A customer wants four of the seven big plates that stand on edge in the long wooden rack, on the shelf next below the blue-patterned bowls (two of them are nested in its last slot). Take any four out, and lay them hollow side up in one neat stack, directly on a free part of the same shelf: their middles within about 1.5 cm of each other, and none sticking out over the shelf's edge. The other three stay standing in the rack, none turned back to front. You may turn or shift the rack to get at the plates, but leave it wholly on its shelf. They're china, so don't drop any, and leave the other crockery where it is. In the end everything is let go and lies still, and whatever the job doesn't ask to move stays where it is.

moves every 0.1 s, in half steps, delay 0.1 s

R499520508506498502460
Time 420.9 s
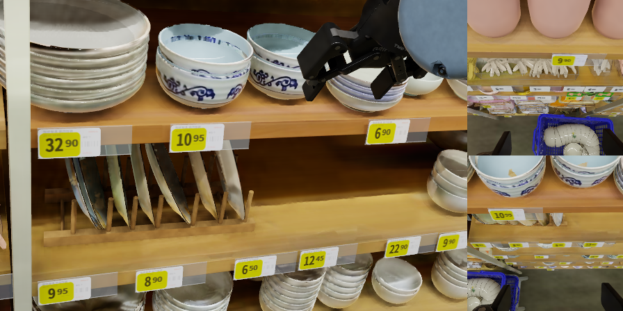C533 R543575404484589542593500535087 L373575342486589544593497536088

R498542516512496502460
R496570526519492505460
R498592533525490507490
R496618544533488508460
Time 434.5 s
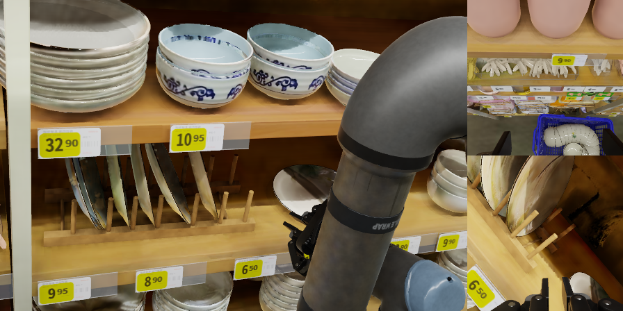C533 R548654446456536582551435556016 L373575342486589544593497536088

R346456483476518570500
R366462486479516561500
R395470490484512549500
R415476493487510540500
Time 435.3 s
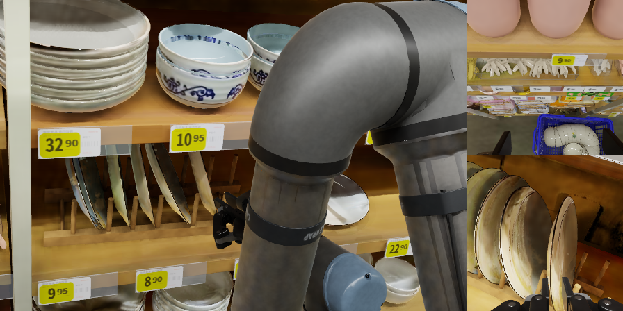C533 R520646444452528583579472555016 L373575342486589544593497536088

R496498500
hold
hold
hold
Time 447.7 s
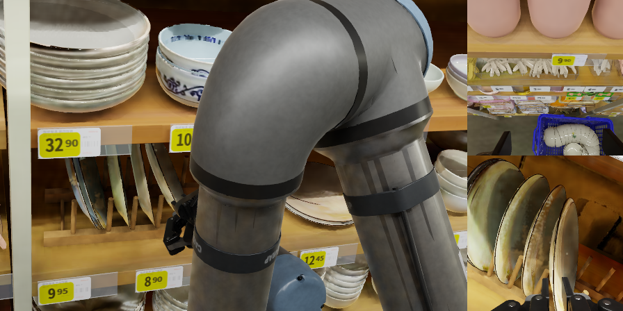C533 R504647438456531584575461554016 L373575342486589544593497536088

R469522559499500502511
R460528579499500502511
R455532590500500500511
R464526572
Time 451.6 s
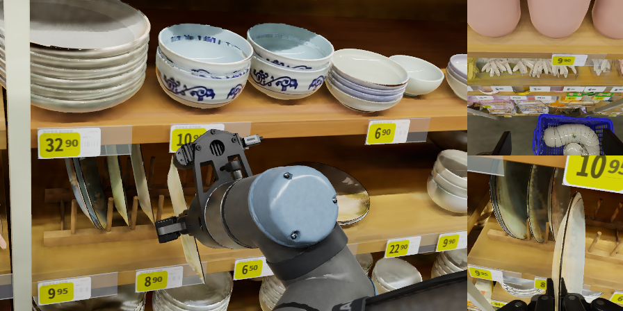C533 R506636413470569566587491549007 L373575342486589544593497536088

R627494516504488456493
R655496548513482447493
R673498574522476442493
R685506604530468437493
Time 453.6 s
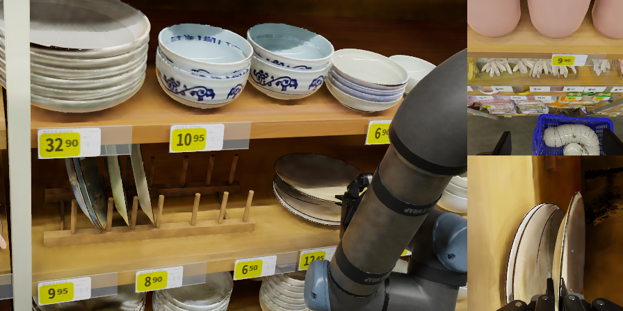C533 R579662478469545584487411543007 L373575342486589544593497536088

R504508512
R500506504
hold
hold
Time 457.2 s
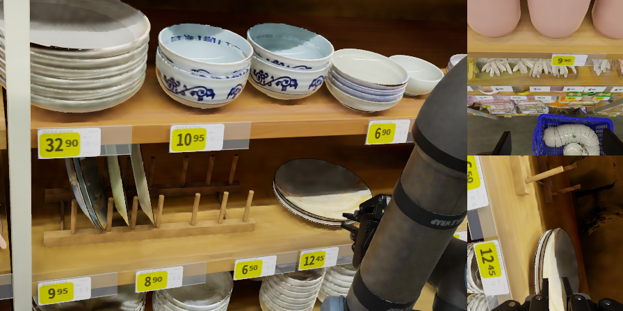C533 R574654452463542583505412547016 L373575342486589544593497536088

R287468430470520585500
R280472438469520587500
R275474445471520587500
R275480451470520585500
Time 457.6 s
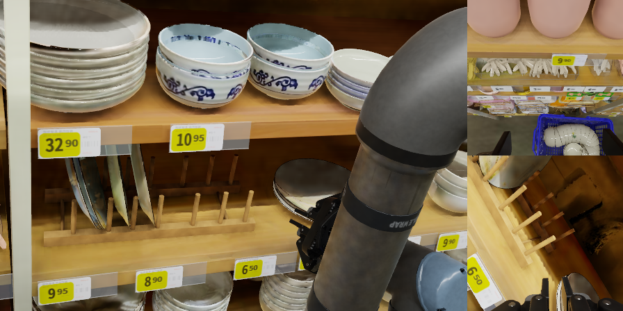C533 R549650444456538581537425555016 L373575342486589544593497536088

R275482456470520585500
R284486459471518581500
R293488465473518577500
R319490470477516566500
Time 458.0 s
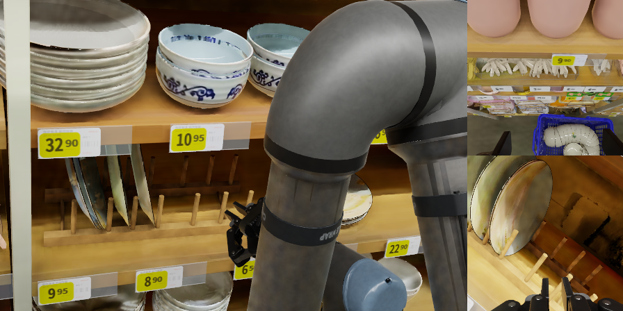C533 R525648439451532581562447558016 L373575342486589544593497536088

R340492476480514559500
R372494484485510546500
R396496486488508538500
R426498491490506526500
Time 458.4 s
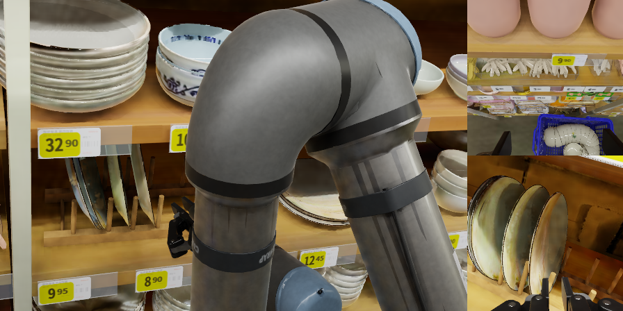C533 R504646436449526582577471557016 L373575342486589544593497536088

R448500495493504519500
R473502498496502509500
R489504500
R497504501
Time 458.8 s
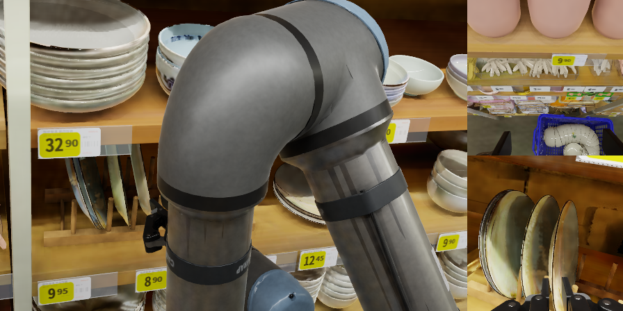C533 R495645435448523582581482556016 L373575342486589544593497536088

R500504500
hold
hold
R500504500
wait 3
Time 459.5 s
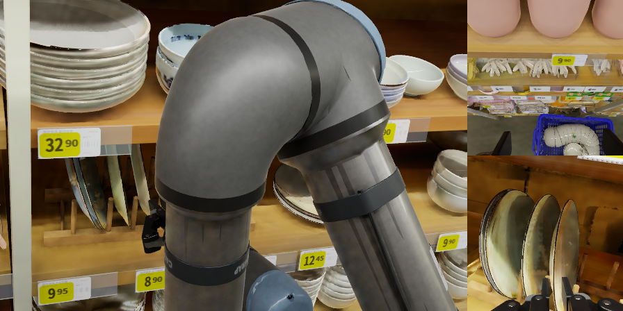C533 R495646435448523582581482556016 L373575342486589544593497536088

hold
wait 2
R482506530500500500511
R465514558501500498511
R454520577501500498511
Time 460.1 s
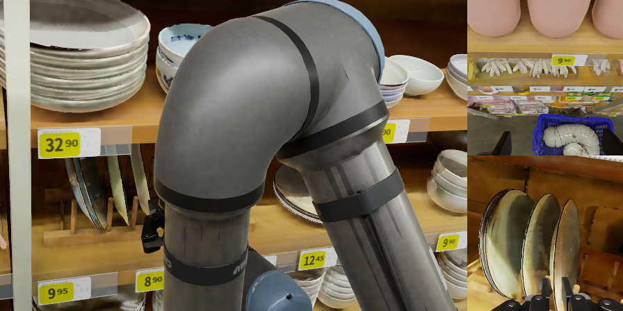C533 R495646436448523582581483556016 L373575342486589544593497536088

R448524587501500498511
R457520569
R469516548
R484508526
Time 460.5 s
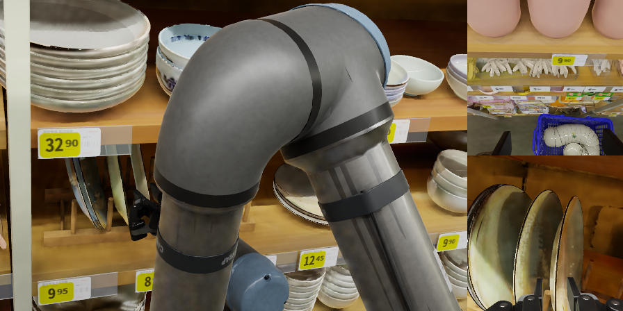C533 R489648444448523582581482556027 L373575342486589544593497536088

R494504511
hold
hold
hold
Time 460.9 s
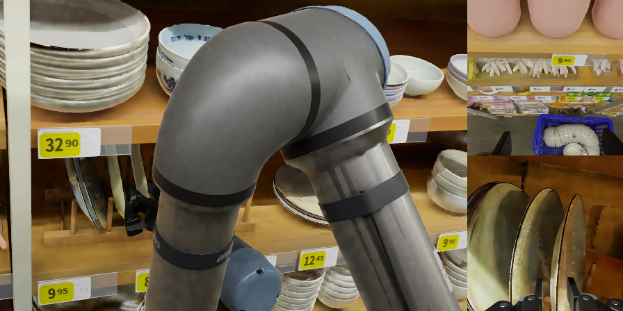C533 R488649447448523582581482556027 L373575342486589544593497536088

hold
R501502498500500500473
R501500498500500500473
R501500498500500500473
hold
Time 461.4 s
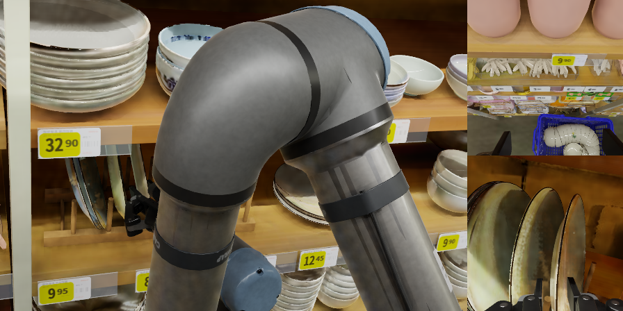C533 R488649447448523582581482556021 L373575342486589544593497536088

R500500500500500500485
R500500500500500500493
R500500500500500500493
R503484499489504507493
R506468496478506513493
R512446485463508520493
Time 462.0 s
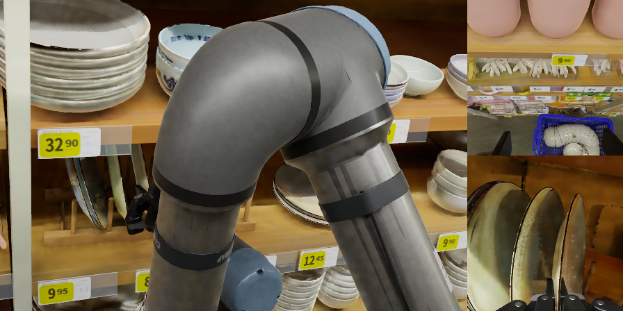C533 R488649447448524582581483556007 L373575342486589544593497536088

R516426474451510527493
R523428451447510523493
R528436431444510517493
R534452398445508505493
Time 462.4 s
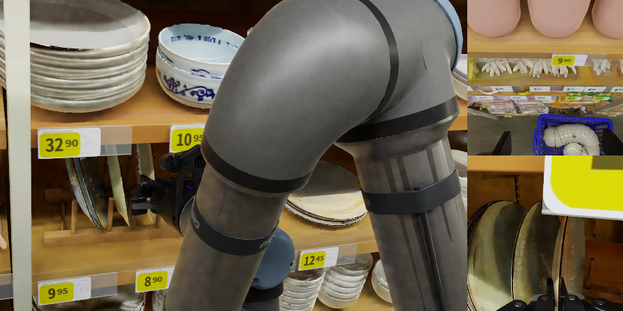C533 R489642444449534579584500555007 L373575342486589544593497536088

R539466369446506495493
R537476356450504490493
R538480350453504489493
R534482354457502488493
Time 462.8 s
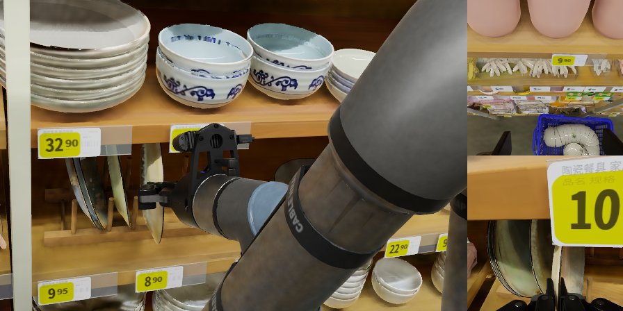C533 R493637431451551571585512551007 L373575342486589544593497536088

R531484360461502490493
R537488386470500489493
R542492411477498487493
R568496440487496478493
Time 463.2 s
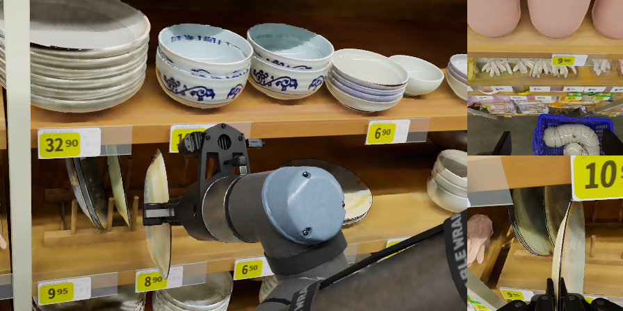C533 R497635414454564561586516548007 L373575342486589544593497536088

R591500462492492471493
R626500490502486460493
R654498511508482450493
R682500543520476441493
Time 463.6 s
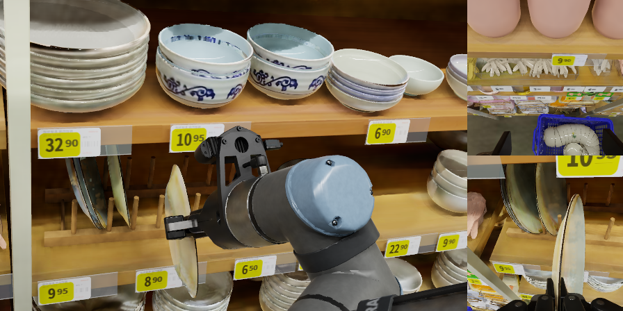C533 R507635409460571558586508550007 L373575342486589544593497536088

R700502569529470434493
R706510599539464431493
R707518621546460430493
R695534640552456430493
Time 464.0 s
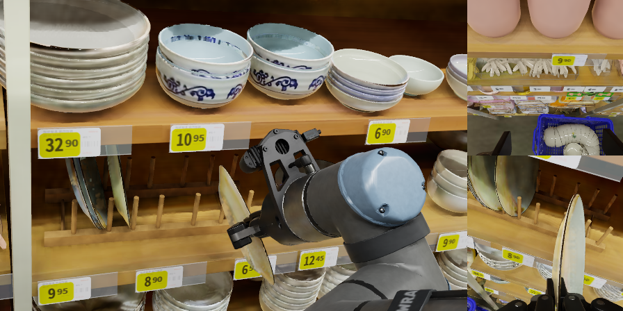C533 R530636416472574562578480559007 L373575342486589544593497536088

R684546653554452431493
R667560664556448431493
R654570669555444433493
R639578674554442435493
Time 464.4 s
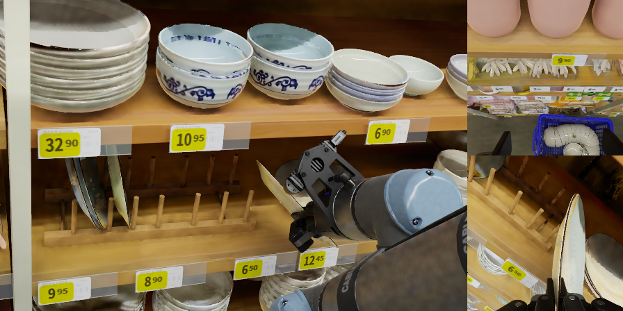C533 R552641434479566572555447565007 L373575342486589544593497536088

R630584677554442435493
R618582675551442438493
R608580671550444440493
R592570652543450448493
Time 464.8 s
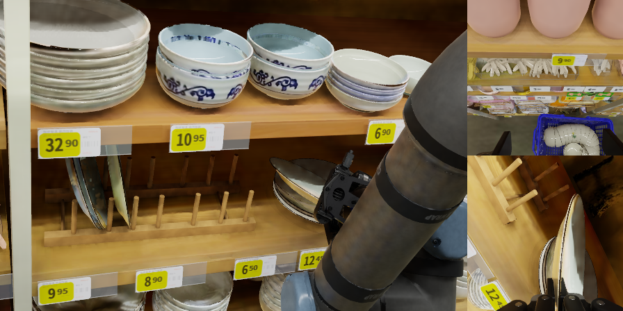C533 R567650456476555580522423560007 L373575342486589544593497536088

R576560638537456454493
R560548612529464462493
R548538595525470469493
R534526568517478477493
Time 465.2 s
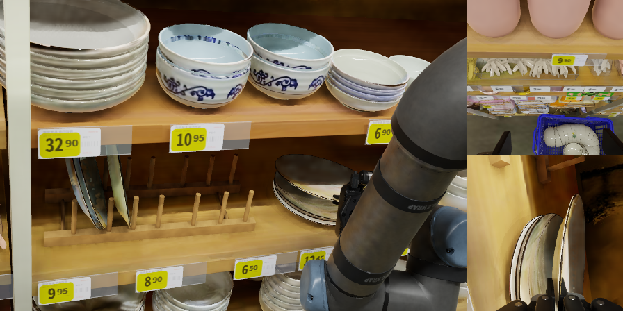C533 R576658473471548583495413548007 L373575342486589544593497536088

R524518550513484483493
R513510528507492492493
R504502512
R500498504
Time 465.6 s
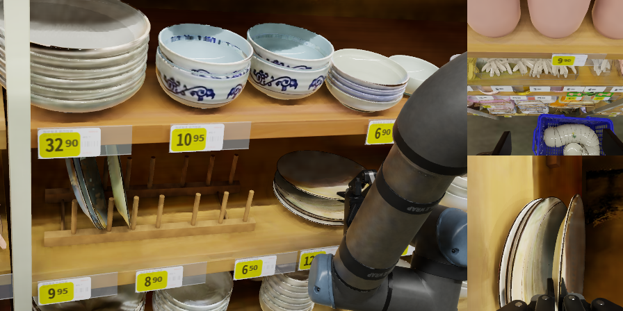C533 R580661480468545584484411542007 L373575342486589544593497536088

hold
R499496502
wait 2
R501518503
R505538504
R505536504
R504526501
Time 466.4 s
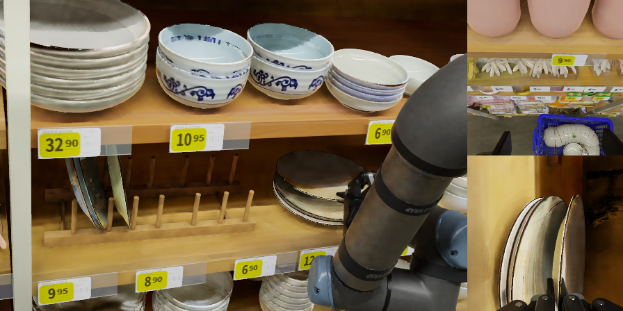C533 R580662480468544584484410541007 L373575342486589544593497536088

R504514501
R502506501
hold
hold
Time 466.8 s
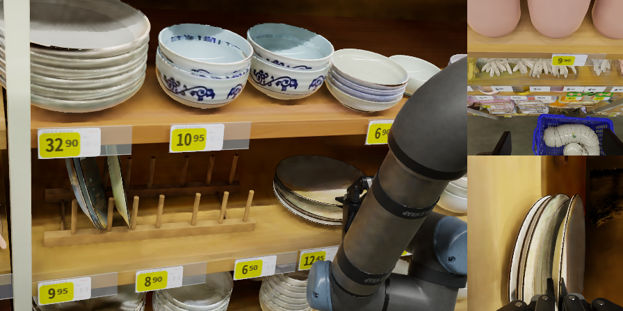C533 R580665480468544584484410541007 L373575342486589544593497536088

hold
R503500499500500500514
R503500499500500500509
R501500498500500500509
R500500500500500500509
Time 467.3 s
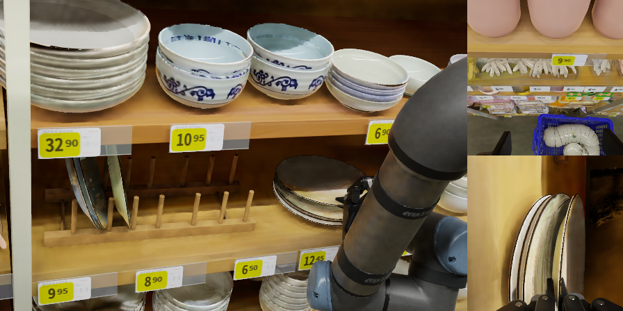C533 R580665480468544584484410541010 L373575342486589544593497536088

hold
hold
hold
hold
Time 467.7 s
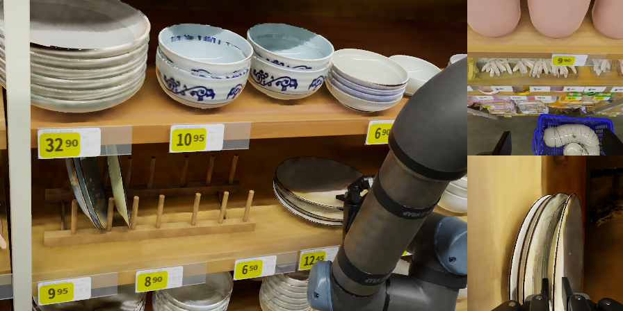C533 R580665480468544584484410541016 L373575342486589544593497536088

R508488473
R519478445
R527468429
R530462421
R524468436
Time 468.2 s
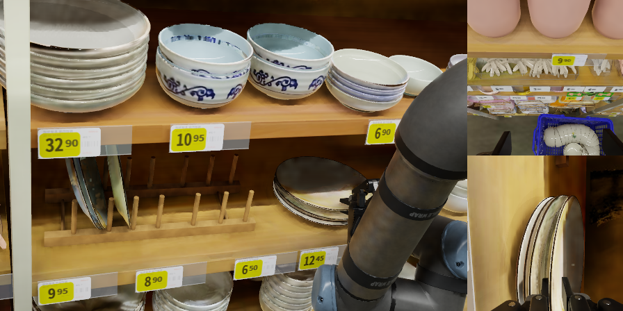C533 R581664477468545584484410542016 L373575342486589544593497536088

R518476451
R511484472
R504492489
R503496497
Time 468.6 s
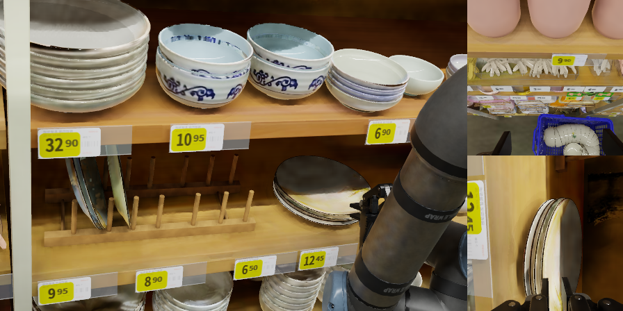C533 R584660469468544584484410542016 L373575342486589544593497536088

hold
hold
hold
R507478481502500501540
R515460461502500501540
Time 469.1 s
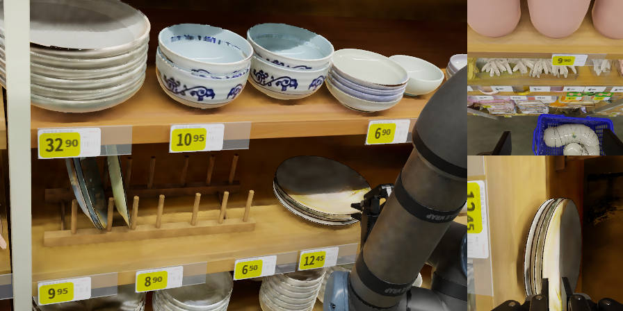C533 R585660469468544584484410541016 L373575342486589544593497536088

R522438436502500501540
R529420419500500500540
R526428424500500500540
R522438436500500500540
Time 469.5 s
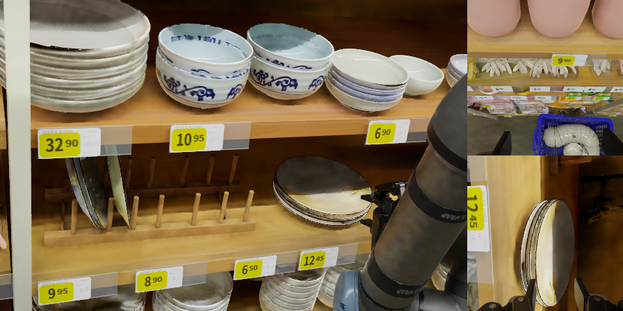C533 R587654463468544584484410541048 L373575342486589544593497536088

R515458454500500500532
R511472472500500500532
R506486485500500500523
R502494494500500500510
